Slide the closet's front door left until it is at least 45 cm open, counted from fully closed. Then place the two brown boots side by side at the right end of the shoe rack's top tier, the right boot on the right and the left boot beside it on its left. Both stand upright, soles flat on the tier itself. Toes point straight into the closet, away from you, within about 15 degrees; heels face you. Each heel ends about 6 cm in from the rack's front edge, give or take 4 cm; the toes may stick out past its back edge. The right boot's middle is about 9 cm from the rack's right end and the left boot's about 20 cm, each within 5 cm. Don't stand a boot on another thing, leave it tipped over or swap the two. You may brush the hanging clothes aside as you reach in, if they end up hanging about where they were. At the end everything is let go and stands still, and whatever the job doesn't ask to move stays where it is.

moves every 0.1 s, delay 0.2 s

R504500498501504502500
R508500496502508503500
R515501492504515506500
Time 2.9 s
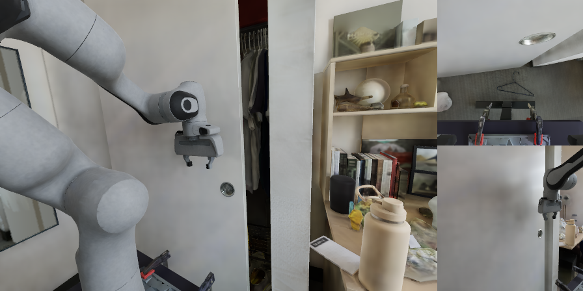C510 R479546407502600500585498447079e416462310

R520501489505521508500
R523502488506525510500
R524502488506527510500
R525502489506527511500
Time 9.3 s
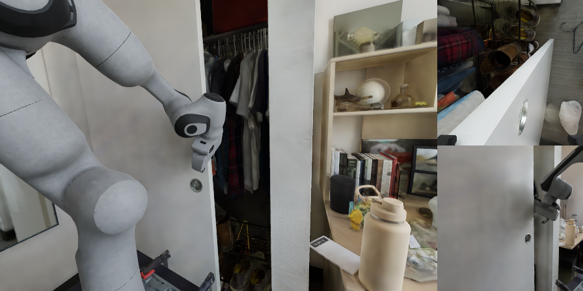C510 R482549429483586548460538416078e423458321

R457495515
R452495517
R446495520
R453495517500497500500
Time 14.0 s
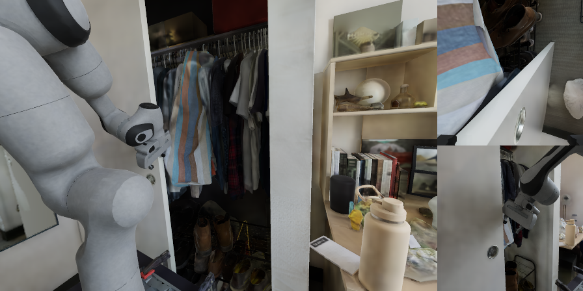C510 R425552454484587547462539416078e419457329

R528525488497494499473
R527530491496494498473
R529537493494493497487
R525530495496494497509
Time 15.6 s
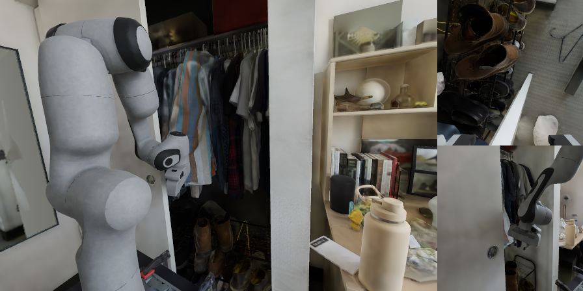C510 R449588449489596525483523404051e437459360

R525537507494496497500
R525539507494496497500
R527543508493495496500
R522535507494497497500
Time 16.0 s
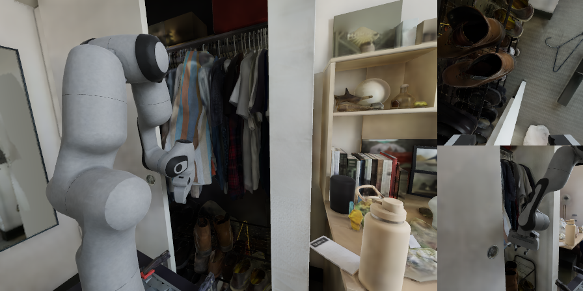C510 R455598450491598519489518402051e443463370

R523537508494496497500
R525539509494495496500
R529543510494495496500
R525535508495496496500
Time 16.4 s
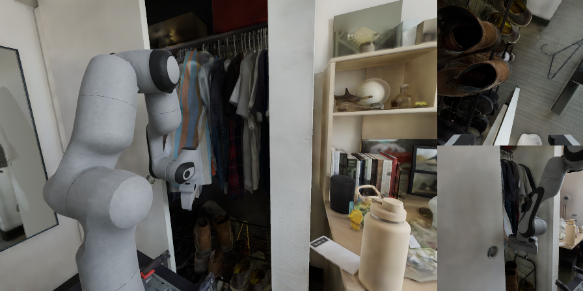C510 R460608451493599513494512401051e448469379

R527536510496496496500
R529537512497495496500
R533540514497494496500
R528533511497494496500
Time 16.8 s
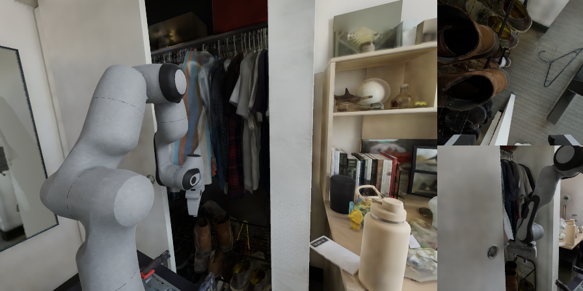C510 R466619454496600508498508400051e451476389

R532532516500493497500
R533529519502492497500
R534527521503492498500
R535525518503492498500
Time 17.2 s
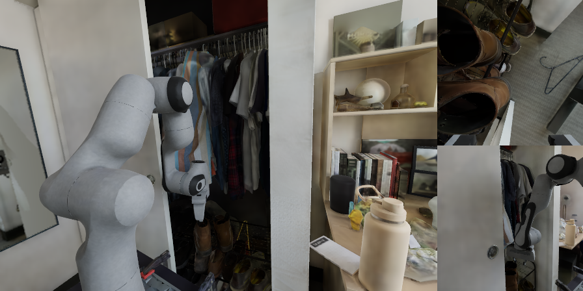C510 R472627458498600507502508400051e455484395

R533522516503493499500
R528518514503493500500
R523514512503494500500
R520511510503495500500
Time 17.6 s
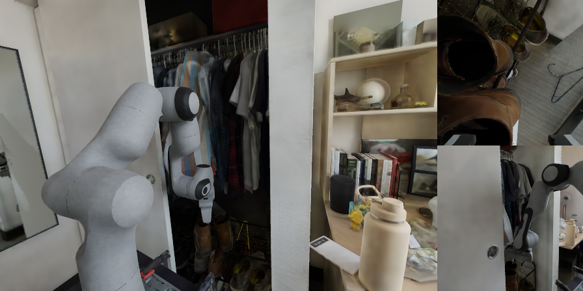C510 R478632462499599510506510401051e458489399

R518509508503495500500
R517509507502495500500
R517508506502495500500
R517508506502496500500
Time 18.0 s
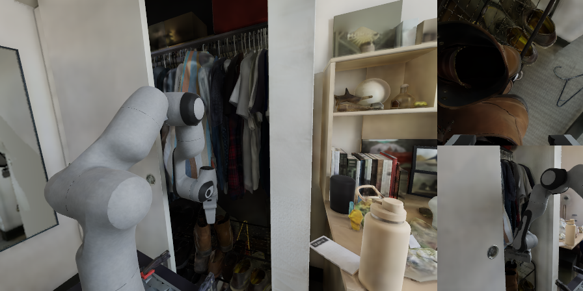C510 R481635466498599513509514401051e462493400

R516507504502496500500
R514506502501496500500
R513505500501496500500
R511504499500497500500
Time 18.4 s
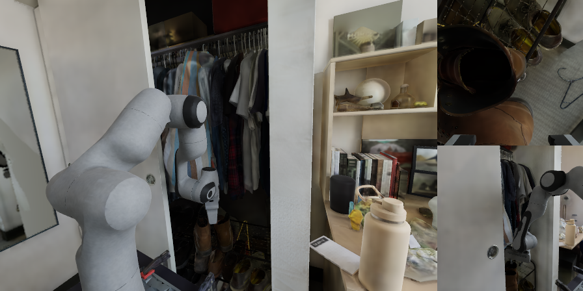C510 R483636468498599515510515402051e464495401

R511503499500497500500
R511503499500497499500
R511502499500497499500
R510502498
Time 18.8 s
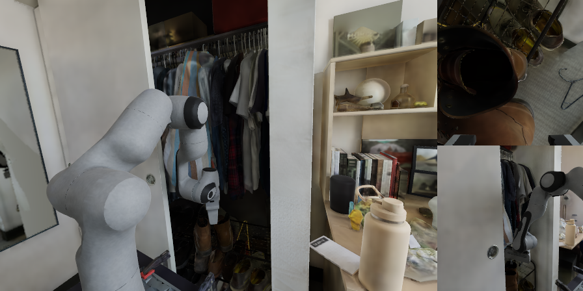C510 R483637468498599515511516402051e465496401

R507502498
R503501499
hold
hold
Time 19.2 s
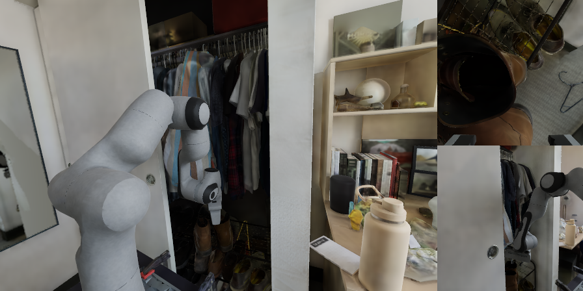C510 R486637467498599515513516402051e466496400

R498500500
hold
hold
hold
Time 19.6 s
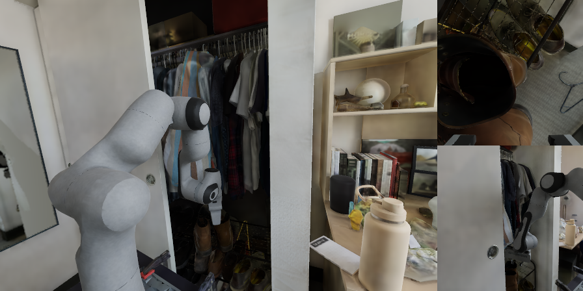C510 R486637467498599516513516402051e467497400

R513505501500498500500
R527511503500497500500
R526511503500497500500
R526513502
R520513502499498501500
R512513502
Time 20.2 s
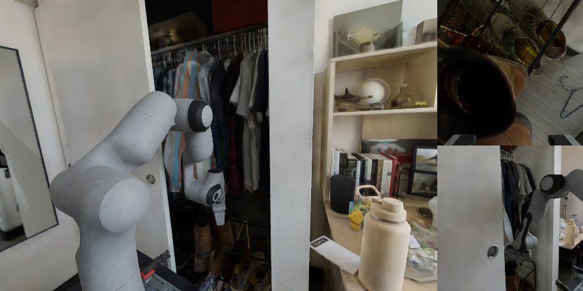C510 R491639468499599516515516403051e469499400

R507513503
R503519504
R501523504
R501525505
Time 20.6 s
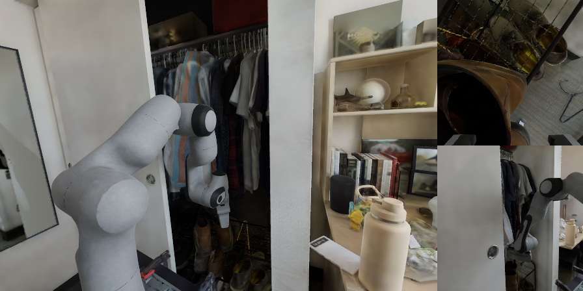C510 R495643468499599516517516403051e472503401

R501524505
R502520506
R502516506
R502513506
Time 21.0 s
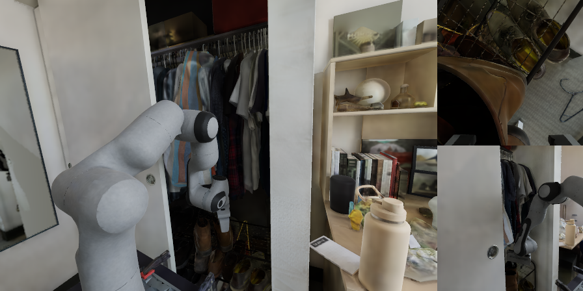C510 R495649469498599515517515403051e473508403

R501511505
R501510505
R501510505
R501509505
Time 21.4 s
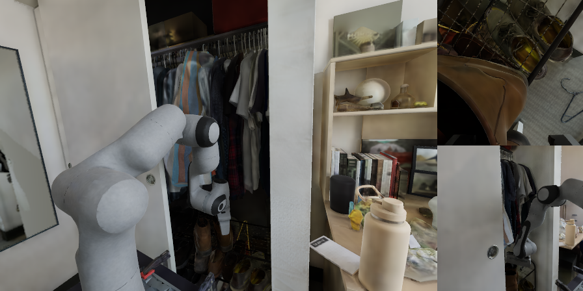C510 R495654469497599515517515403051e473512404

R501507504
R501504503
R501502503
R501500503
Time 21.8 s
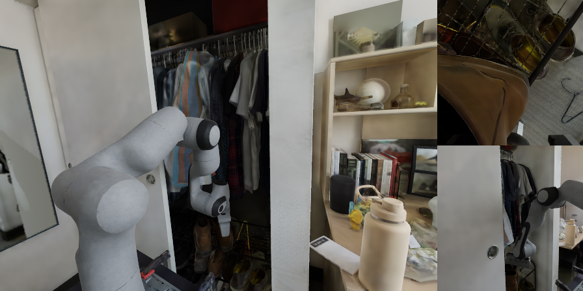C510 R495656470497599515517515403051e474514405

R501500503
R501500502
R501500502501499500460
R500501501500499500460
R500501500500500500463
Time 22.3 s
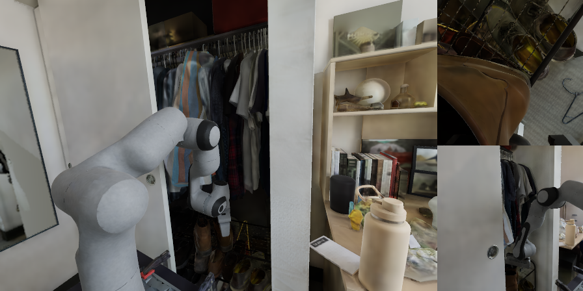C510 R495656470497599515517515403037e474514405

R500500500500500500485
R500501500500500500489
R500501500500500500489
R500501500500500500489
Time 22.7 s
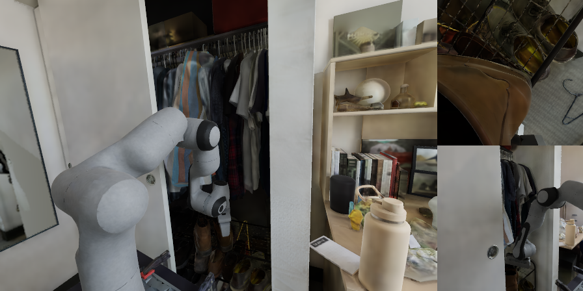C510 R495656471497599515517515403011e474514405

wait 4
R500490500505500500490
R500479501509500501490
R505469500515501501490
R510459500519502502490
R527462497515505501490
R540467493510508500487
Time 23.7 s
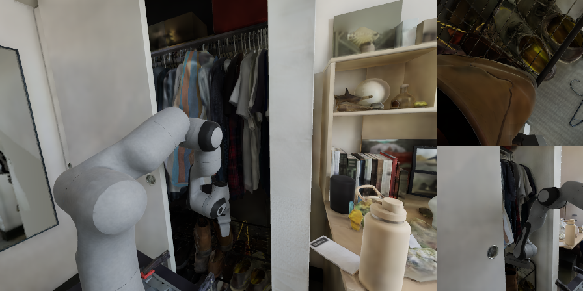C510 R495654472496597525517525405013e478514402

R549472493506510499486
R537475497504508499486
R536477501504508499490
R538479503503509500490
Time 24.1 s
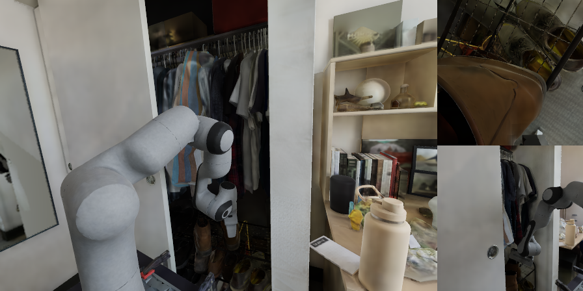C510 R507651468499595532509532406014e486514395

R544480503503511500490
R537482503502510501490
R541484502501511501490
R541487502501512501490
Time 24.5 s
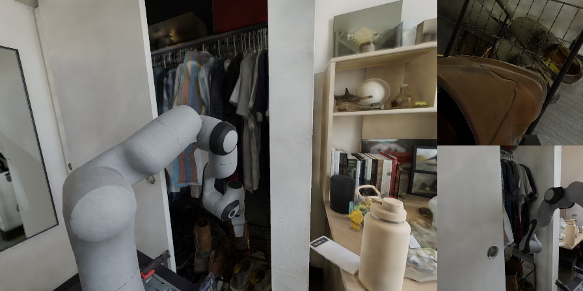C510 R516649467502594533504533406014e489514393

R542488502501512501490
R539489503501512501490
R535489503502511501490
R530489504502509501490
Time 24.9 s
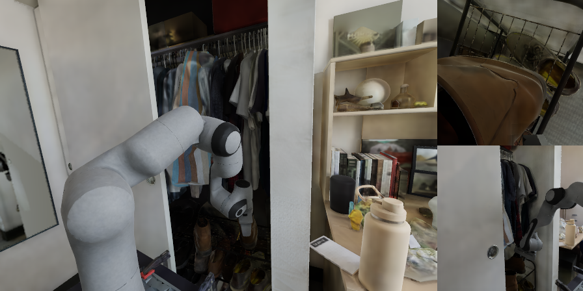C510 R528648466505594532495533406014e491515391

R525488505502508501490
R521488505501507501490
R518488506501507501490
R516487506501507501490
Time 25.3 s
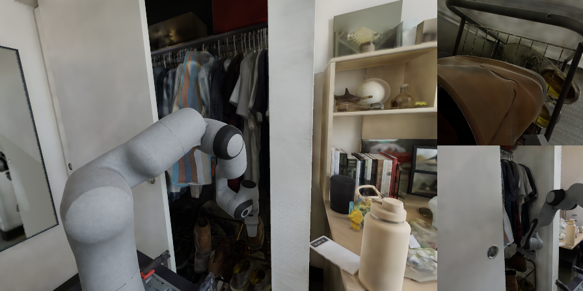C510 R535648465506594533491533406014e493517390

R516487506501507501490
R516487505501507501490
R515487505501506501490
R512487505501505501490
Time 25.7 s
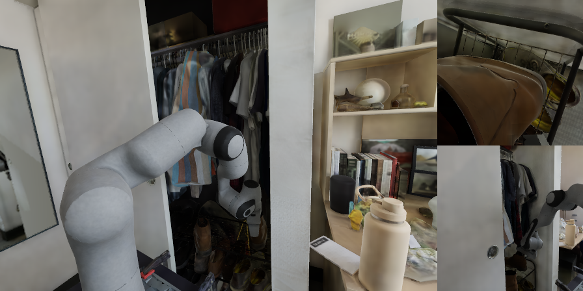C510 R537648465507594532488533406014e493518390

R510487505502505500490
R508487505502504500490
R507487505502504501490
R507486505502504500490
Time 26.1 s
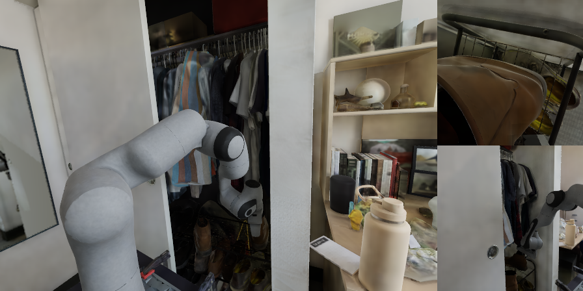C510 R539648465507594532487533406014e493518390

R507486505502504500490
R506487505501504500490
R504489503
R500491501
R498494500
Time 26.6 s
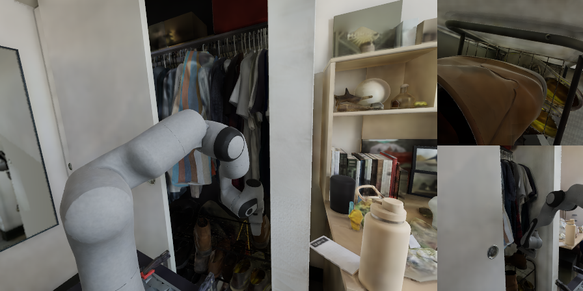C510 R541647466509594533484534407014e493518390

R496496499
R495499498
R496500497
R497500497
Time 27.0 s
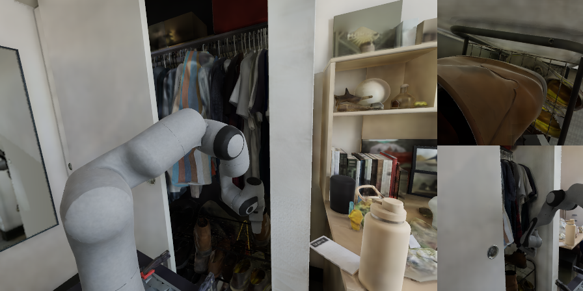C510 R542645467509594533483534408014e493517390

R499500497
R500499498
R501499499
hold
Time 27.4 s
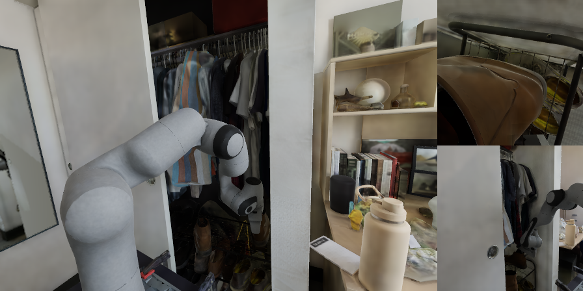C510 R541645466508594533483534407014e493516390

hold
hold
hold
hold
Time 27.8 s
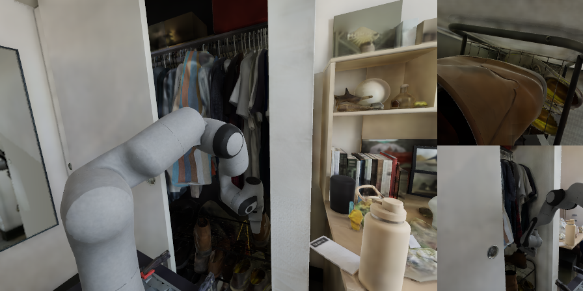C510 R541645466509594533483534407014e493516390

R506507501500503501490
R511512502500506501490
R512513503500506500490
R514516506500506500490
R513519509501506500490
R512520510501505500490
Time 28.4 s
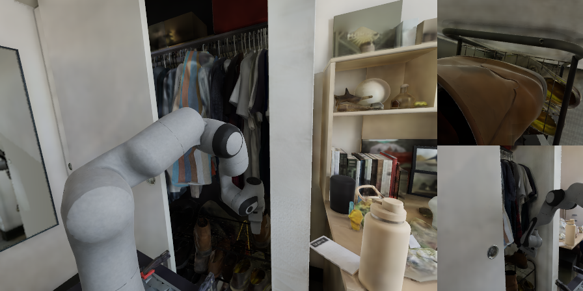C510 R542645465509595531478532408014e492517390

R511520509501504500490
R509521508
R508521507
R507521507
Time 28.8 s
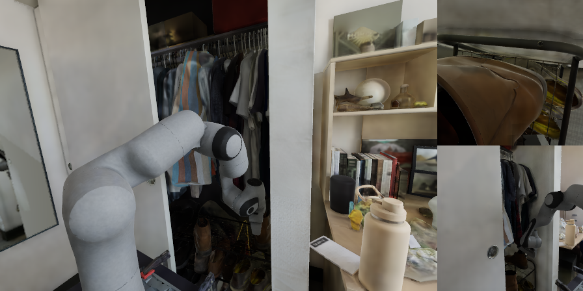C510 R544648466510595530474532409014e492519392

R507520507
R506517507
R506514506
R506511506501501499524
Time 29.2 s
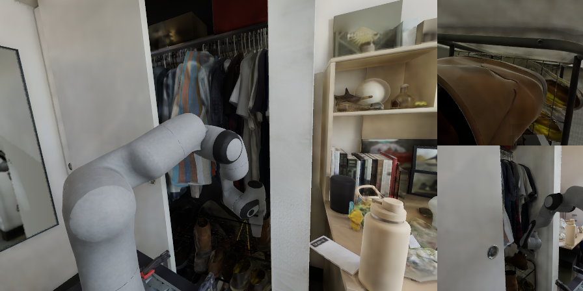C510 R544651466510595530473532409014e492522392

R506510506501500499524
R506510505501500499523
R503512503
R500515500
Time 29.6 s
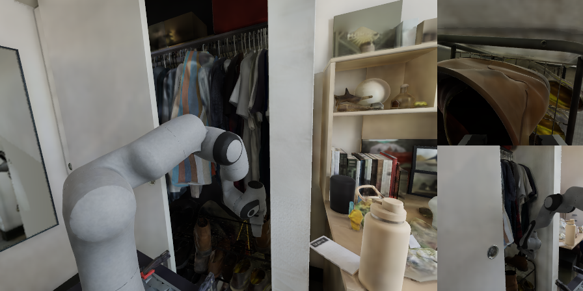C510 R546650468511594531473533410039e492523393

R500515500
R500512500
R500508500
R500504499
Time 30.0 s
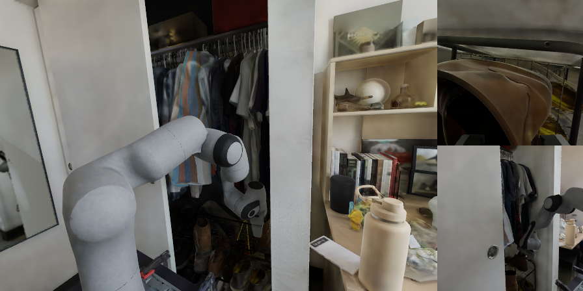C510 R546652468511594531473533410039e492525393

hold
R500497499
R500497499
R500497499
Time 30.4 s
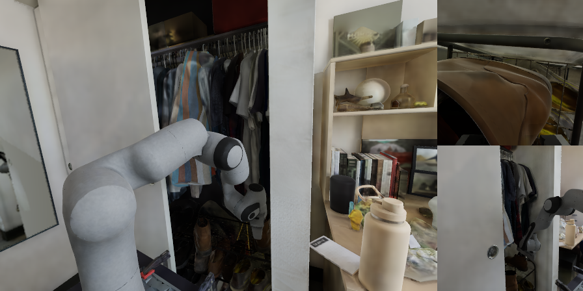C510 R546655468511594531473533410039e492527393

R500497499
R500497499
R500497499
R500497499
R500497499
R500497499
R500497499
R500497499
R499497499
R499498499
R499498499
R498499499
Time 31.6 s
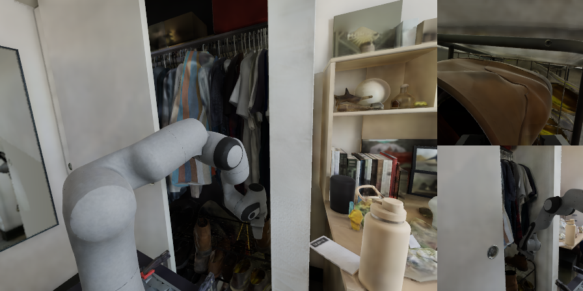C510 R546654468511594531473533409039e492527393

hold
hold
hold
R499502499
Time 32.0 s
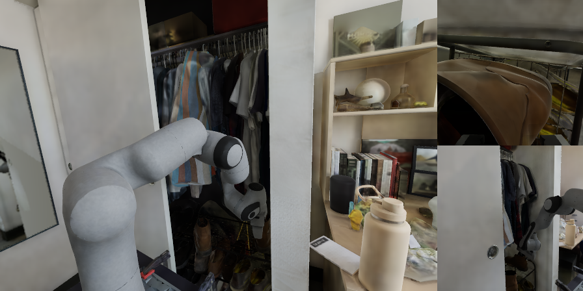C510 R546653468511594531473533409039e492526393

R499502499
R499502499
R499502499
hold
R498488496
R497474491
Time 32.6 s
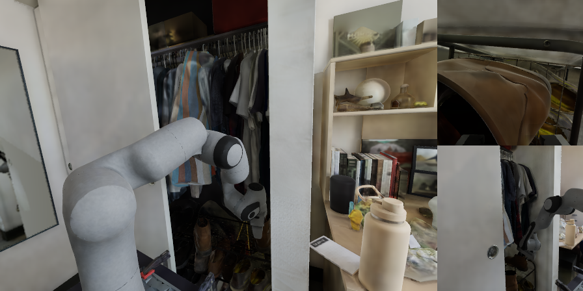C510 R546653467511594531473533409039e492525393

R492459484
R488449478
R477457470498497502500
R467469465496495502500
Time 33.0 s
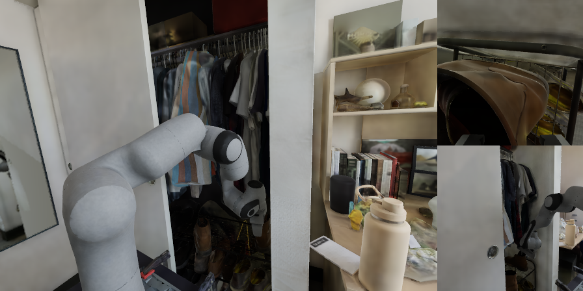C510 R545646465512594531474533409039e492518392

R460482463495493502500
R457490463495493502500
R456492465495492502500
R458492467496492502500
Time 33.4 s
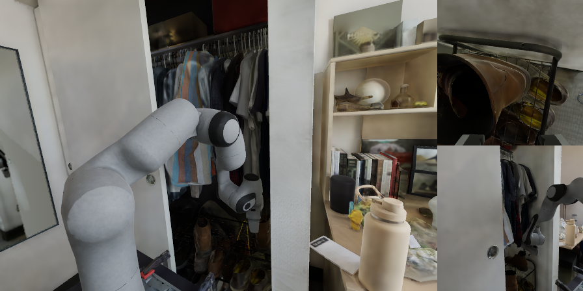C510 R538639457510595528477530407039e490507388

R457491473496492502500
R455490478496492502500
R455490483496493501500
R453491493496493501519
